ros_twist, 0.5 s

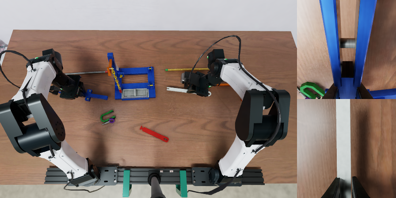R 375 -166 48, 2 45 -89, 99 -11 -4, 13. L 343 328 71, 0 -22 -98, 99 -13 3, 16. Camera 60 34 796, 34 -1 -94, 0 -100 1

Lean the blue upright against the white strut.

right_twist: {linear: {x: 0.005, y: 0.006, z: 0.001}, angular: {x: 0.10, y: 0.20, z: -0.28}}
right_gripper: {position: 0.000}
left_twist: {linear: {x: -0.003, y: -0.049, z: 0.100}, angular: {x: 0.19, y: -0.10, z: -0.24}}
left_gripper: {position: 0.000}
